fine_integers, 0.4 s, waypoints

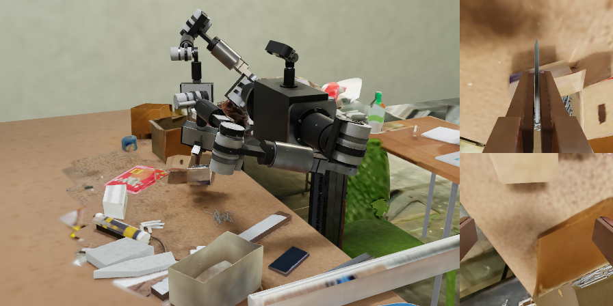R 289 -307 229, -1 0 -100, 92 -40 -1, 73. L 372 -32 139, 0 -31 -95, 82 -55 19, 3. Camera 857 1677 822, -32 -88 -34, -94 34 0
28900,-30720,22925,-26263,-17163,113,7337,37171,-3184,13891,25288,13094,-2055,283

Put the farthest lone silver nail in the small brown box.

28925,-30732,22902,-26268,-17151,95,7400,32765,-15960,12653,23987,12452,-2927,0
